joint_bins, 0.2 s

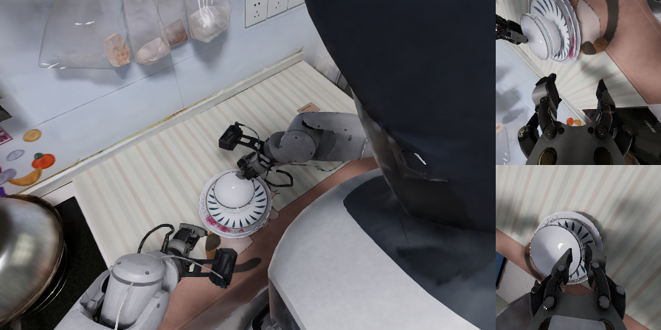R joints -47 -51 33 -117 -36 34 63, 400 -38 106, 43 41 -80, 49 -85 -18, 23. L joints 42 -3 -23 -141 110 -38 -5, 286 180 147, 35 -46 -82, -50 65 -57, 69. Camera 44 193 815, 44 -31 -84, -58 -81 0

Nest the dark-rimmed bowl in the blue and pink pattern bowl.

133 128 130 124 128 131 135 52 128 128 128 128 128 128 128 148
